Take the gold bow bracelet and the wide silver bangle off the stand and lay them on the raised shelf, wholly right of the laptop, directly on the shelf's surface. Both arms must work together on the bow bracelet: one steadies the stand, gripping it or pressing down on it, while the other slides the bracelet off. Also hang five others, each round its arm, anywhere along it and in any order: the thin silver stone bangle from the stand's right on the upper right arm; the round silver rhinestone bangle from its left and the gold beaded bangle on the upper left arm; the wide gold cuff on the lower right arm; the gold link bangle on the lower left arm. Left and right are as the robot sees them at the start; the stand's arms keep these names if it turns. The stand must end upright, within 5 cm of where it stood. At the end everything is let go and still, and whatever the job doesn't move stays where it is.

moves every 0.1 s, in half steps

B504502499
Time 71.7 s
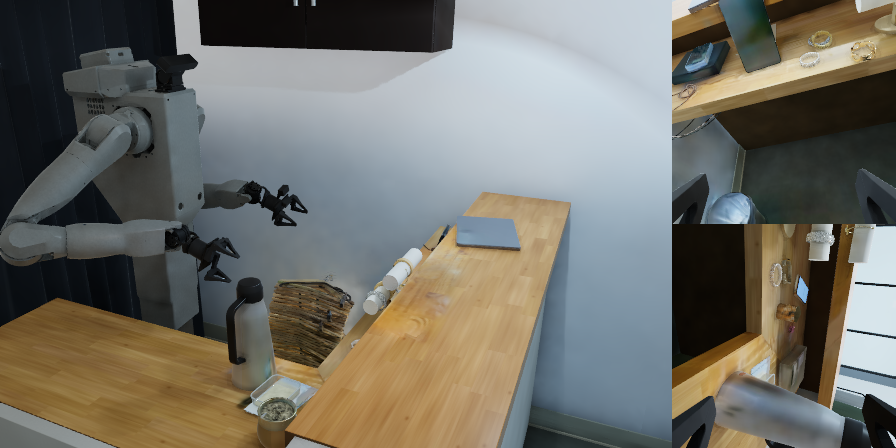C520 R422690666587538468536408488089e276660641 L467689784588536469457529414089e326692850 E500540

B509504500
B513506500
B517508500
B518508499
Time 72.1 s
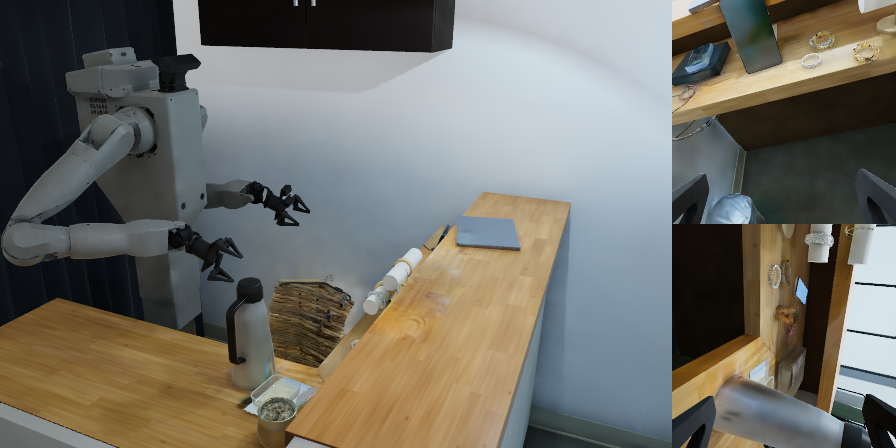C520 R425690666587538468536408488089e279660641 L470689784588536469457529414089e328692850 E500540

B518508499
B518508500
B518508500
B518508500
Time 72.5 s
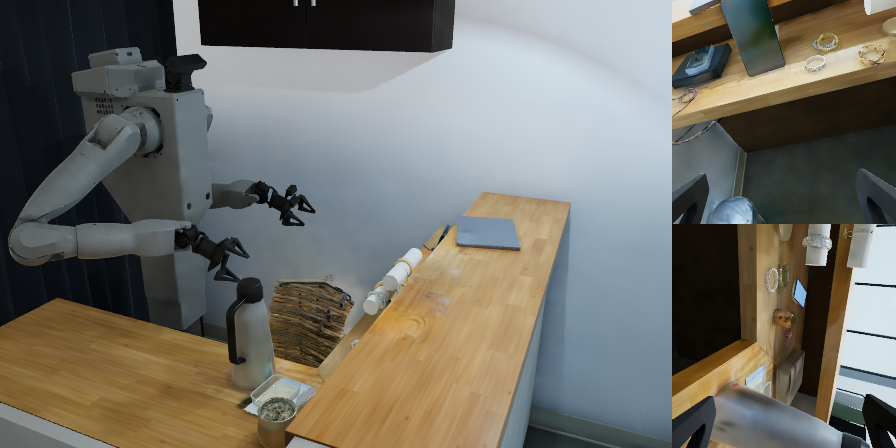C520 R430690667587538468536408488089e283660641 L475689784588536468457529414089e333692851 E500540

B518508500
B518509500
B518509500
B518509500
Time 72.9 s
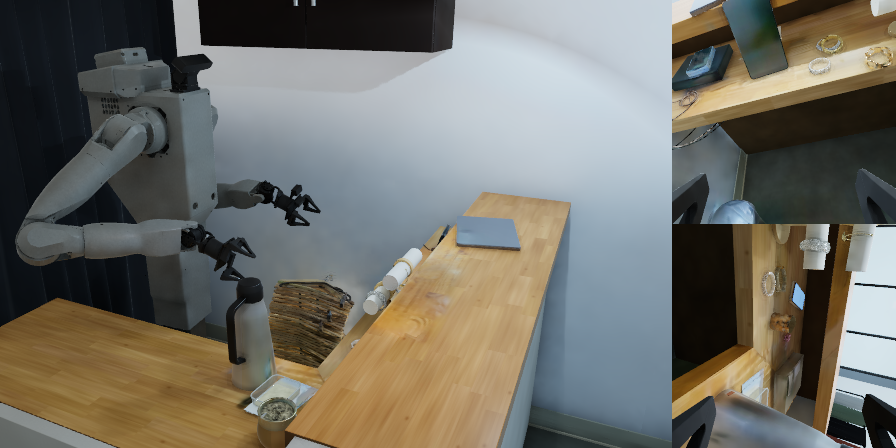C520 R435690667587538468536408488089e288660642 L480689784588536468457529414089e338692851 E500540

B518508500
B518508500
B518508500
B518508500
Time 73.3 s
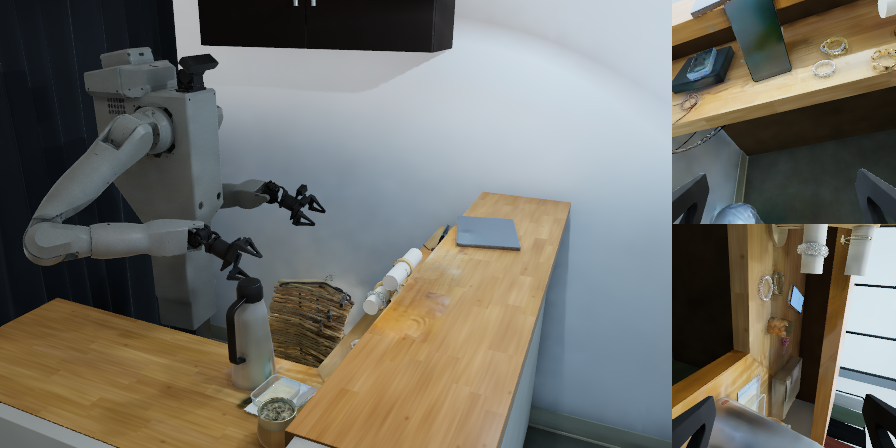C520 R440690667587538468536408488089e293660642 L485689784588536468457529414089e343692851 E500540

B518508500
B519508500
B519508500
B518509500
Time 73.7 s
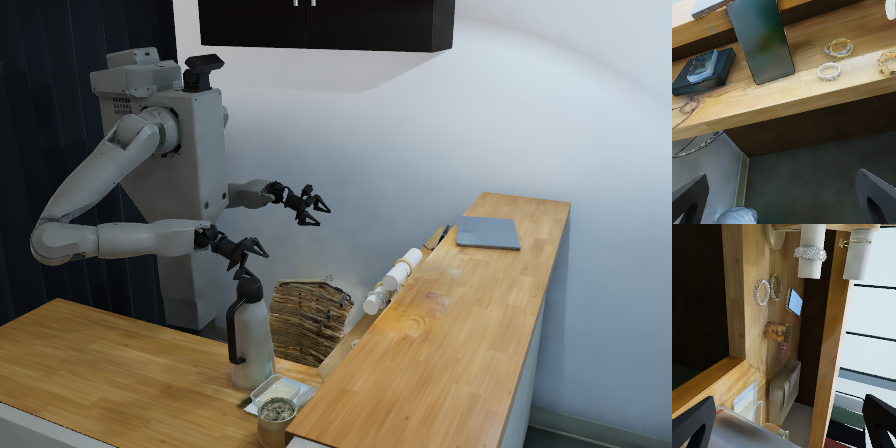C520 R445690667587538468536408488089e298660642 L490689785588536468457529414089e348692851 E500540

B518509500
B518509500
B518508500
B518508500
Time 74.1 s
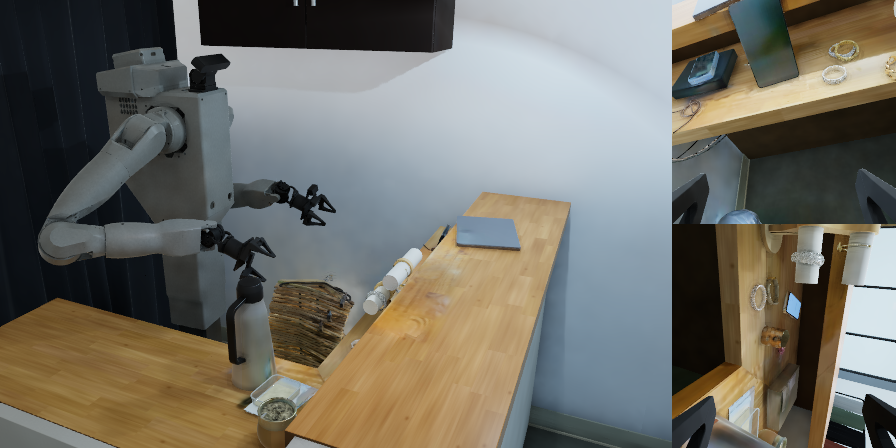C520 R450690668587538468536408488089e303660643 L495689785588536468457529414089e353692852 E500540

B518508500
B518508500
B518508500
B518508500
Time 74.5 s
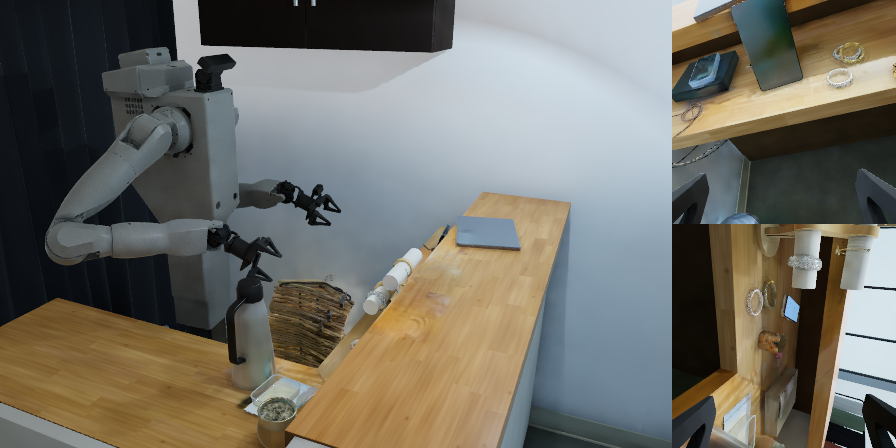C520 R455690668587538468536408488089e308660643 L500689785588536468457529414089e358692852 E500540

B518508500
B518509500
B518509500
B518509500
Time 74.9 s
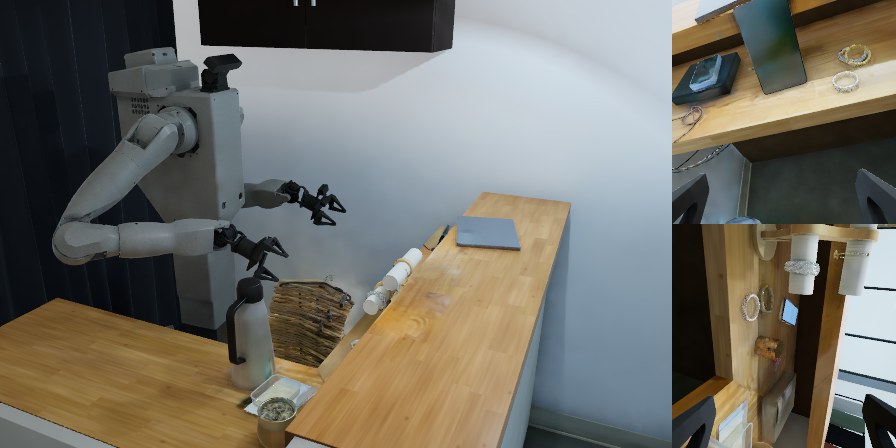C520 R460690668587538468536408488089e313660643 L505689785588536468457529414089e363692852 E500540

B518508500
B518508500
B519508500
B519508500
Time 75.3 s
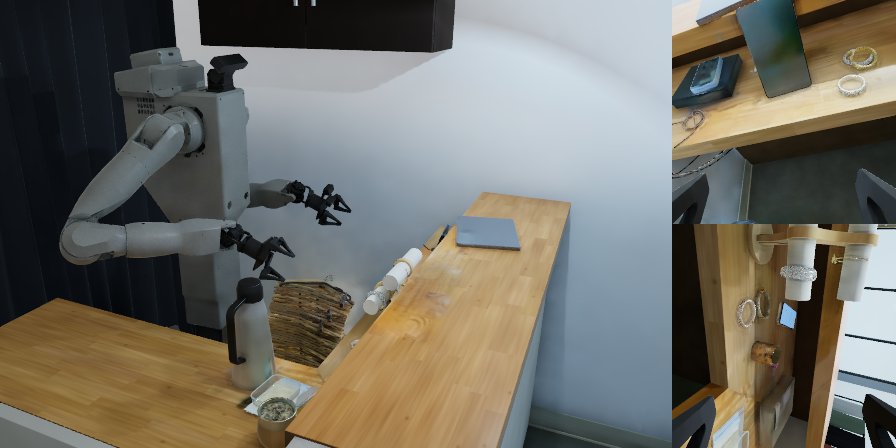C520 R465690668587538468536408488089e318660643 L510689786588536468457529414089e368692853 E500540

B519508500
B518508500
B518508500
B518509500
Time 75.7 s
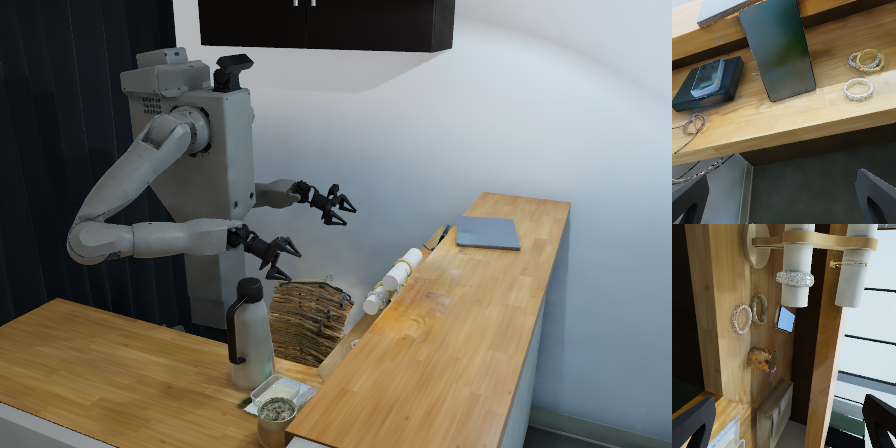C520 R470690669587538468536408488089e323660644 L515689786588536468457529414089e373692853 E500540

B518509500
B518509500
B518508500
B518508500
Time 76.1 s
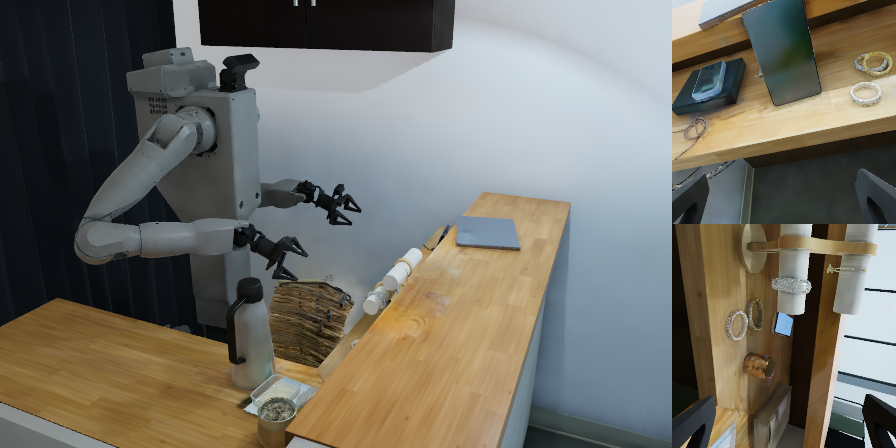C520 R475690669587538468536408488089e328660644 L520689786588536468457529414089e378692853 E500540

B518508500
B518508500
B518508500
B518508500
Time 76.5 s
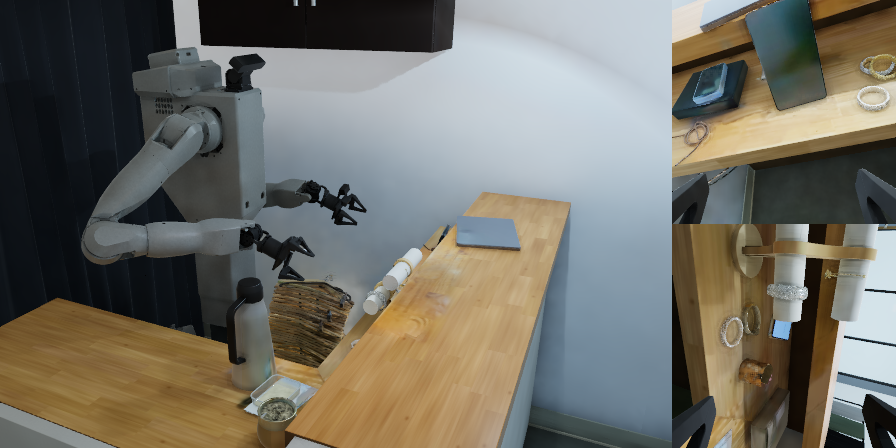C520 R480690669587538468536408488089e333660644 L525689786588536468457529414089e383692853 E500540

B518508500
B518509500
B518509500
B518509500
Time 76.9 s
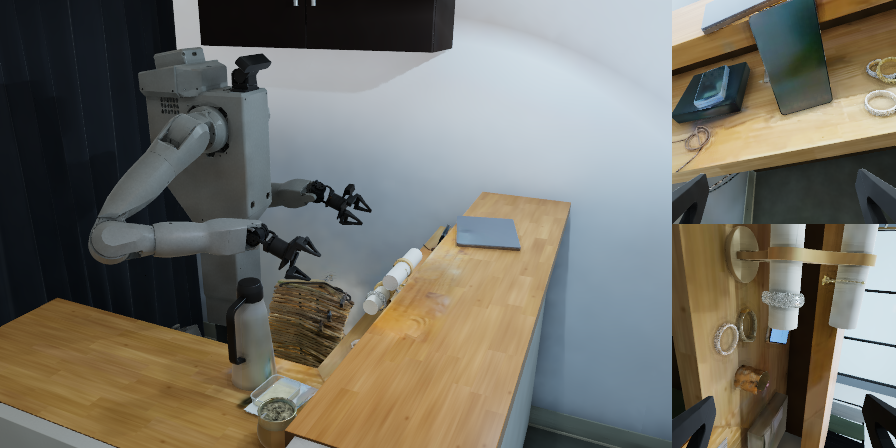C520 R485690670587538468536408488089e338660644 L530689787588536468457529414089e388692854 E500540

B518508500
B518508500
B518508500
B518508500
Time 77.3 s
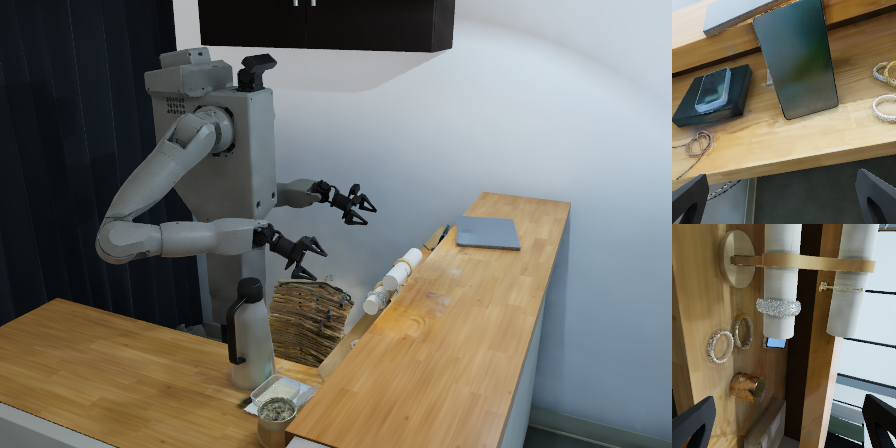C520 R490690670587538468536408488089e343660645 L535689787588536468457529414089e393692854 E500540

B518508500
B518508500
B518508500
B518509500
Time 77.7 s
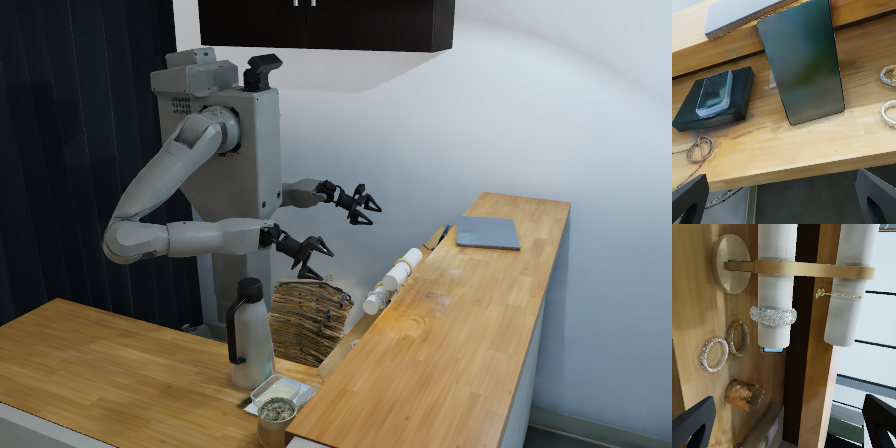C520 R495690670587538468536408488089e348660645 L540689787588536468457529414089e398692854 E500540

B518509500
B519509500
B519508500
B519508500
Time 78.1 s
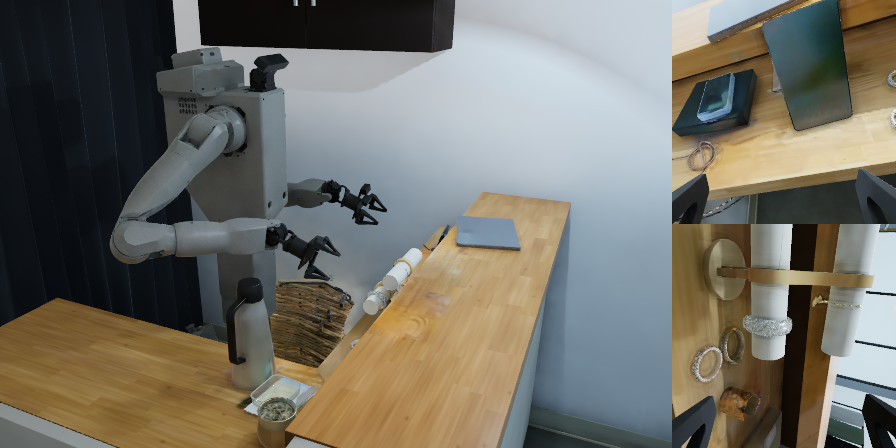C520 R500690670587538468536408488089e353660645 L545689788588536468457529414089e403692854 E500540

B518508500
B513506500
B509504500
B505503500
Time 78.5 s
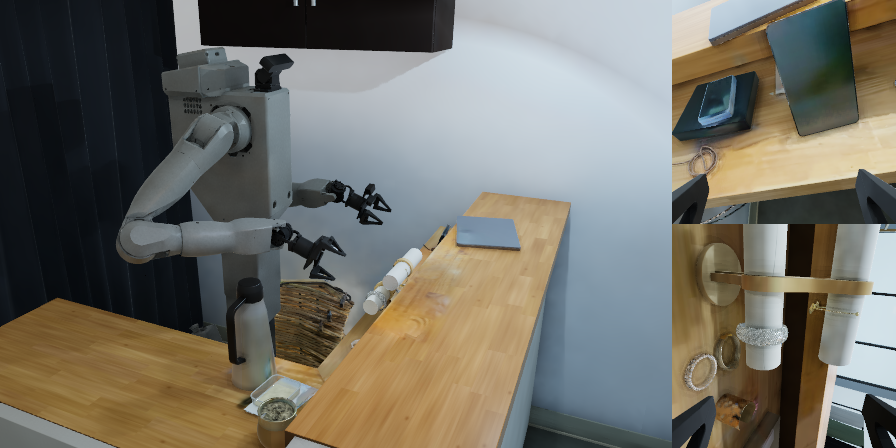C520 R504690670587538468536408488089e357660645 L549689788588536468457529414089e407692855 E500540

hold
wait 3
L501502497e502502499
L501506487494502502500e506502498
L501510474487504505500e509504497
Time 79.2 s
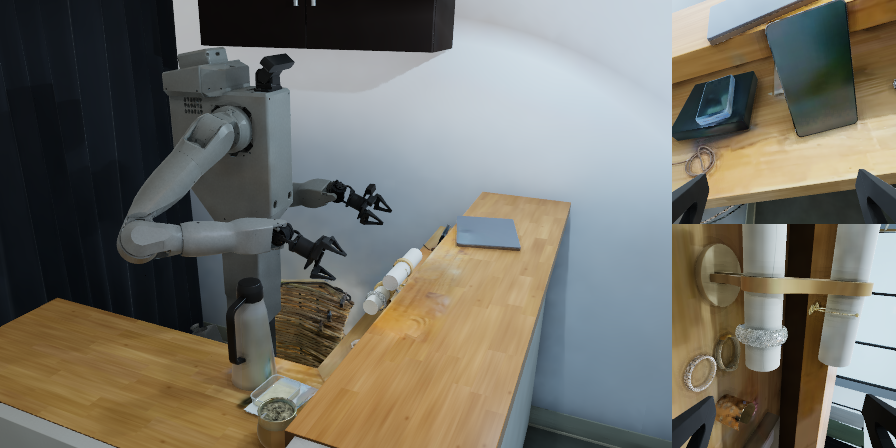C520 R504690671587538468536408488089e357660646 L549690787587537467456526414089e408692854 E500540

L502514459481508507500e516508492
L504518447478510508500e522510490
L505520438473510512500e527512488
L502520427469510514500e531514486
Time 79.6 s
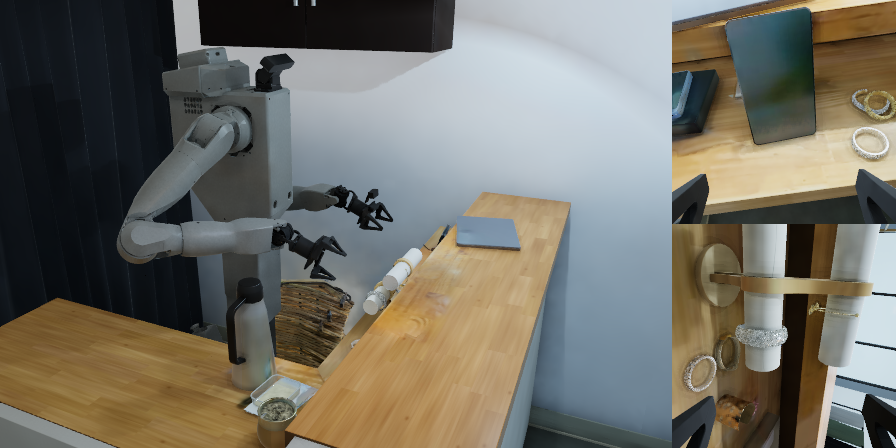C520 R504690671587538468536408488089e357660646 L549694775581537455449506414089e412694853 E500540

L505518421465510515500e535514485
L505516415461512517500e539514483
L505516415460512519500e543514484
L504514413459510522500e545514483
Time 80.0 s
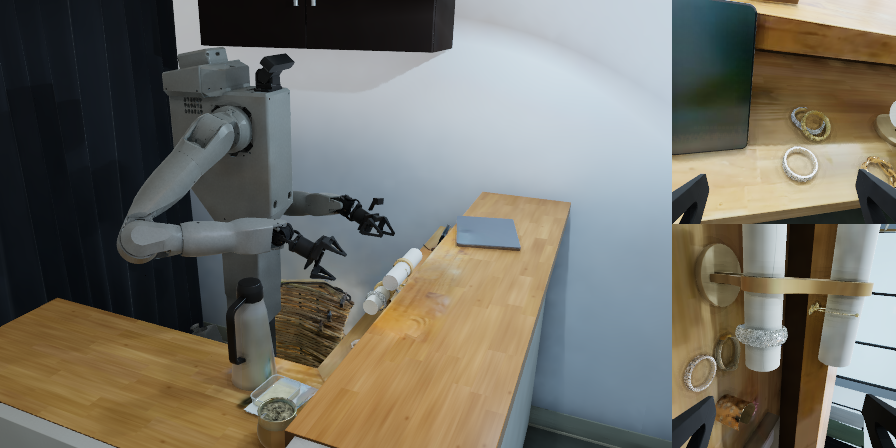C520 R504690671587538468536408488089e357660646 L548697757572532438444474422089e419696849 E500540

L503512411458510524500e546514481
L503510411459508526500e548514480
L507506414459506526500e550512479
L506506419457506529500e552510480
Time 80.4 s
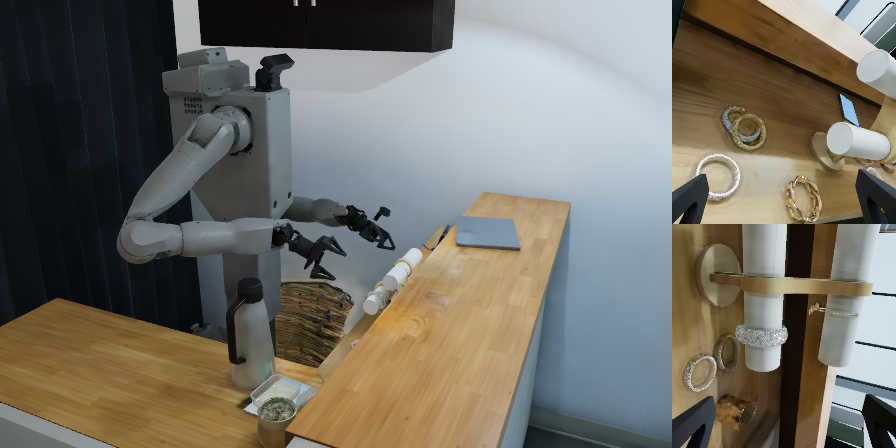C520 R504690671587538468536408488089e357660646 L547699739561524425448440439089e428699845 E500540

L508508424460506530500e552510480
L510510430463504533500e552508480
L513510433466502534500e552506479
L513510438468500533500e550506479
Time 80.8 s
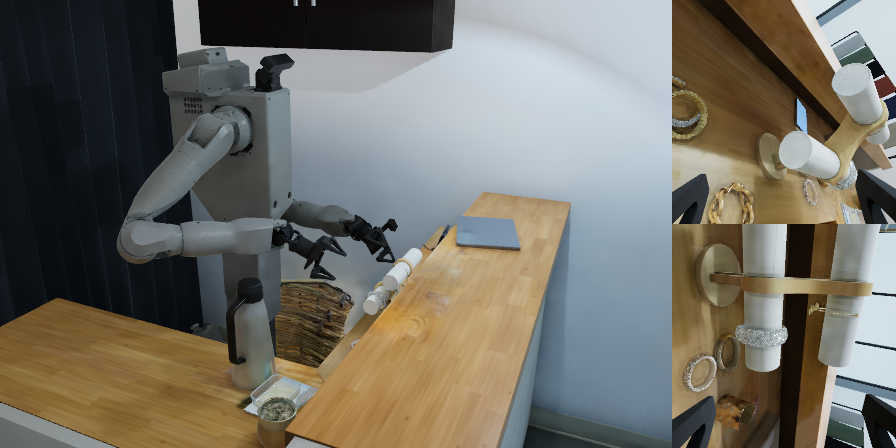C520 R504690671587538468536408488089e357660646 L548701724554516417466415461089e437700841 E500540

L515512443469500533500e549504482
L515514448474500533500e547502483
L517518453478498532500e545502483
L516516458479498529500e544500486
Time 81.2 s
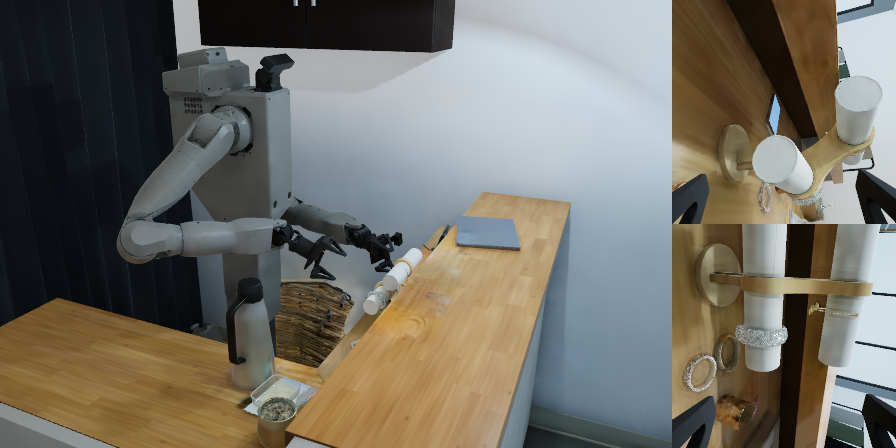C520 R504690671587538468536408488089e357660646 L549704713550513415489403479089e446701838 E500540

L514518463481498529500e540500487
L515518471486498526500e536498489
L514518475489498523500e530498489
L513516478491498521500e526498490
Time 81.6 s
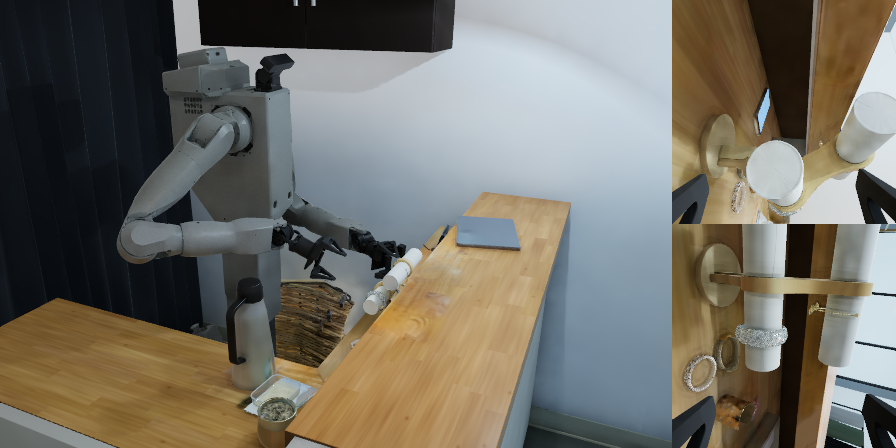C520 R504690671587538468536408488089e357660646 L551708707549513414508401489089e452700835 E500540

L511514483493496515500e521498492
L508510488495498510500e516498496
L504506494498500507500e510500498
L504504499e506500500
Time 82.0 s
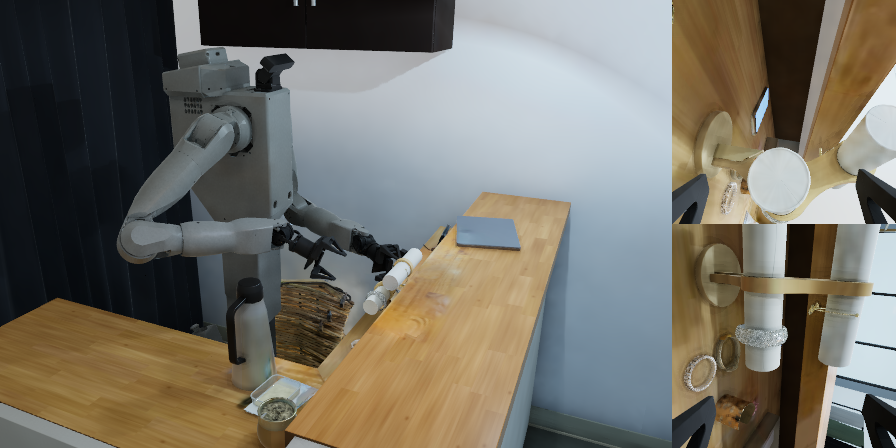C520 R504690671587538468536408488089e357660646 L552709705549514414515401493089e454700834 E500540

hold
hold
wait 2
R505500492515504494500
R510498486528508490500
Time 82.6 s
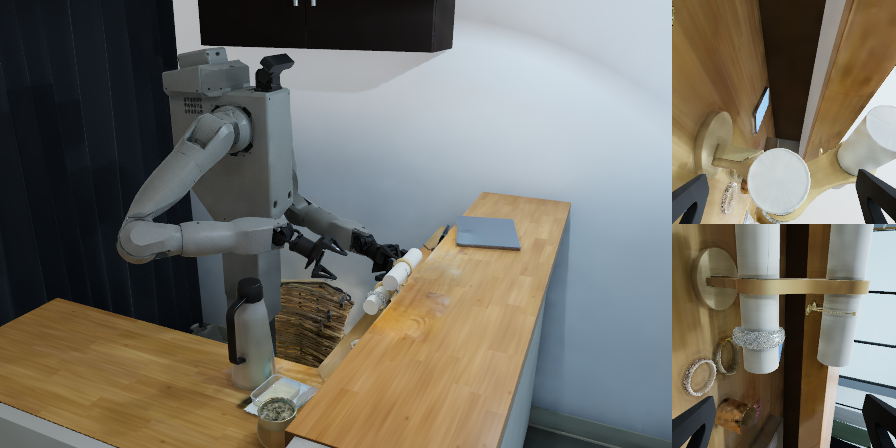C520 R505688669587537469533407482089e357662648 L552709705548514414515401492089e455700834 E500540

R513500478548514484500
R514508475564518483500e470586620
R517508470574522481500e480600640
R523502464585526477500e499604652
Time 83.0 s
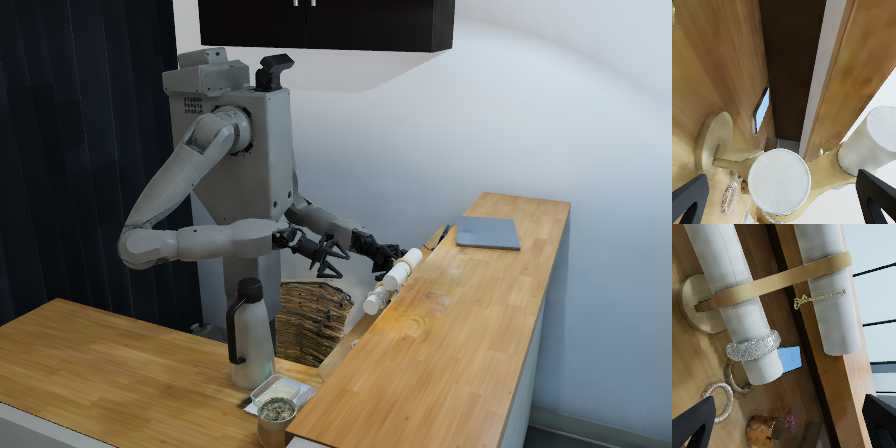C520 R508688665588538473522415451089e353672662 L552710705549514414515401492089e455700834 E500540

R528500455599530474500e519608659
R532496448609534472500e541610666
R535496444617536471500e564612672
R538492441626538470500e590610678
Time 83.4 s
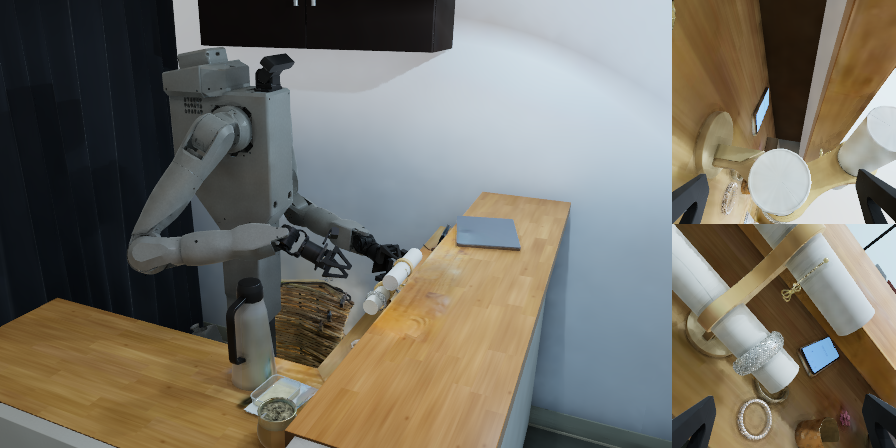C520 R511689660588542477508440420089e356684679 L552710705549514414515401492089e455700834 E500540

R543486439631540468500e616608679
R545486438640542469500e642604682
R549488437647544471500e670596682
R552488438652546471500e697586680
